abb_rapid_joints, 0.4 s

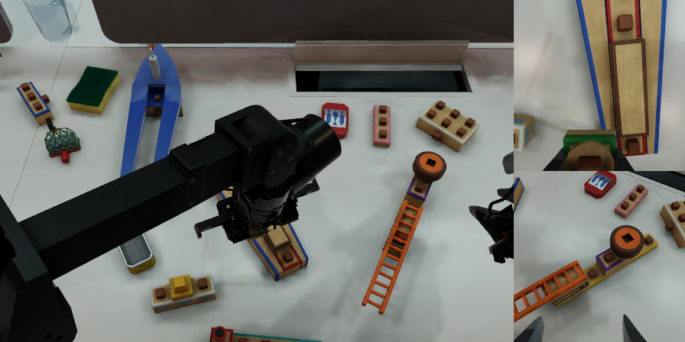R joints -21 67 54 -37 -38 -39, 324 -307 189, 65 40 -65, 53 -85 1, 50. L joints -49 122 112 -73 -15 -71, 325 4 117, 22 9 -97, 40 -91 1, 30. Camera -3 -8 719, 57 2 -82, 3 -100 0
T_ROB_R: MoveAbsJ [-20.5,67.2,53.7,-37.1,-37.6,-38.8], vmax, fine, tool0;
T_ROB_R: g_MoveTo 50.2;
T_ROB_L: MoveAbsJ [-48.7,121.7,112.4,-73.1,-15.5,-71.4], vmax, fine, tool0;
T_ROB_L: g_MoveTo 30.2;

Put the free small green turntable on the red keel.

T_ROB_R: g_MoveTo 51.5;
T_ROB_L: MoveAbsJ [-55.1,131.6,124.5,-79.0,-17.0,-82.7], vmax, fine, tool0;
T_ROB_L: g_MoveTo 0.0;
